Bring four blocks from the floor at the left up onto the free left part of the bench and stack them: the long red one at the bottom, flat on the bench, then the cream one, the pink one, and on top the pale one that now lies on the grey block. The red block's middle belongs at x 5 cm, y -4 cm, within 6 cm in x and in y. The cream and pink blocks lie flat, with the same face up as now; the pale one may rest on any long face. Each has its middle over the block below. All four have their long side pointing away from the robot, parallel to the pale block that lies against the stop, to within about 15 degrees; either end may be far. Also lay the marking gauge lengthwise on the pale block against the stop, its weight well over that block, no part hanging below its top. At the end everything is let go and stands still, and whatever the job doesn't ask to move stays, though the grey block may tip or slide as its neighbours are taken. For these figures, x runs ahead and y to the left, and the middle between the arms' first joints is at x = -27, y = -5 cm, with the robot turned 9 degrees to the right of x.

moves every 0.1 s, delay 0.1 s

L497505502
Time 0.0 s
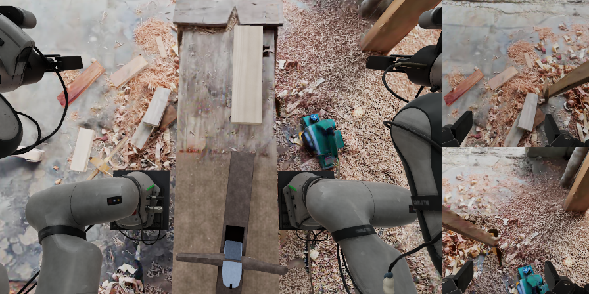C585 R604631316501587550600500497089e590587164 L404634315500587549600500500089e426585165

L494509505
L487519511499502501500
L483524514498503501500
L477534519498504501500
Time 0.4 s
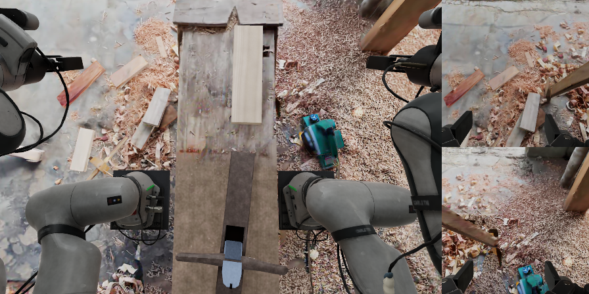C585 R604631316501587550600500497089e590587164 L400639317500588548600501498089e425581169

L474538522498505501500
L470547526496506502500
L468549529495507502500
L466550531494509502500
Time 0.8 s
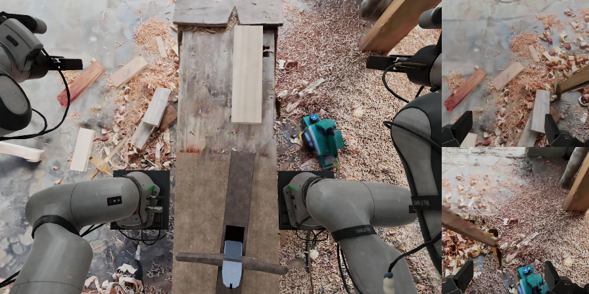C585 R604631316501587550600500497089e590587164 L389656325502590544600502491089e419568187

L466549530494510502500
L467549529494510502500
L467549530494510503500
L466550530494511503500
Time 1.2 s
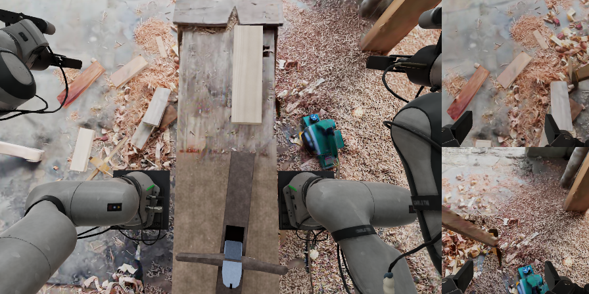C585 R604631316501587550600500497089e590587164 L375677336504594534597504476089e410559219

L466550531493511502500
L466550531493511502500
L467551531493511502500
L467550530493511502500
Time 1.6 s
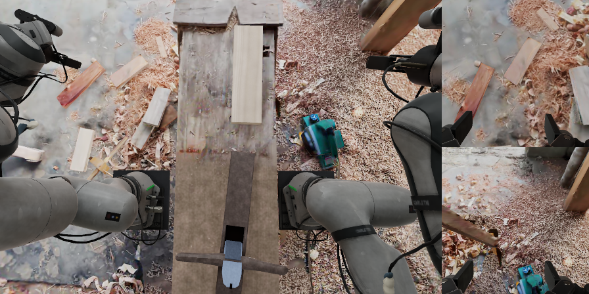C585 R604631316501587550600500497089e590587164 L361698347505597523592505461089e411563256

L466550529493511502500
L466549530494511502500
L468550531494510502500
L468552529494509502500
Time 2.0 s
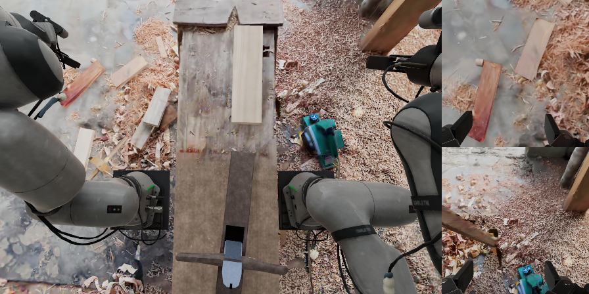C585 R604631316501587550600500497089e590587164 L347720358504599512584504446089e410581283

L467552528494509502500
L467554523495509501500
L468556519495508501500
L471558512496506501500
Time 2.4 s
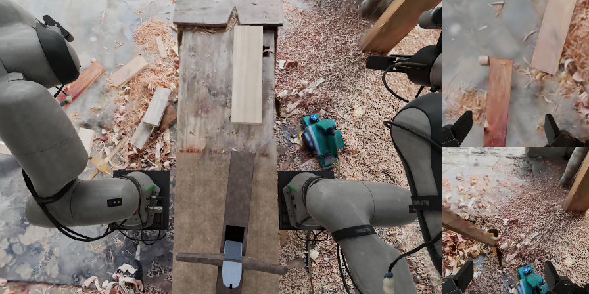C585 R604631316501587550600500497089e590587164 L334742367502600504576501435089e401604298

L473559508497505501500
L477554502498503500500
L479549499
L485540496
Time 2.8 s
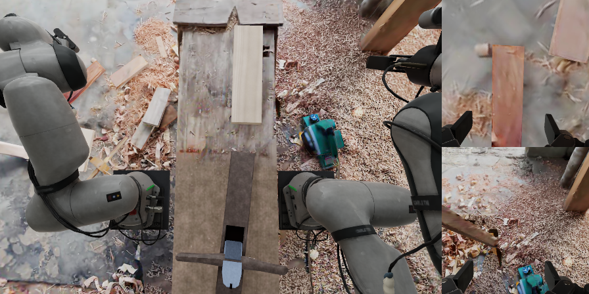C585 R604631316501587550600500497089e590587164 L323765368501600499572499431089e391626302

L489536495
L491528496
L492523496
L495515498
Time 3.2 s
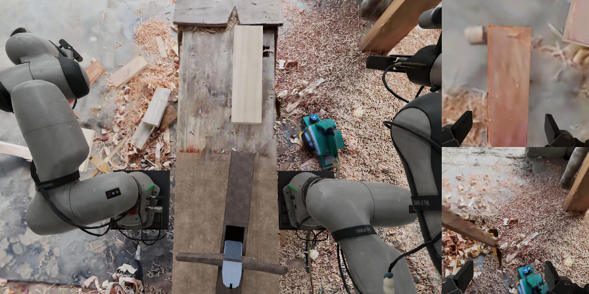C585 R604631316501587550600500497089e590587164 L319779365501600499572499431089e386638301

L497510499
L499504501
hold
hold
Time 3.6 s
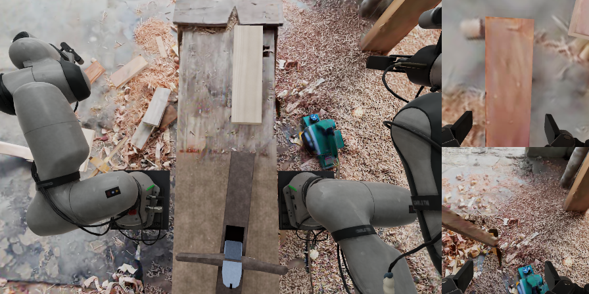C585 R604631316501587550600500497089e590587164 L318782364501600499572499431089e384642301

hold
L499503500
L498506499500501501500
L497506499
L498506499
L497505499
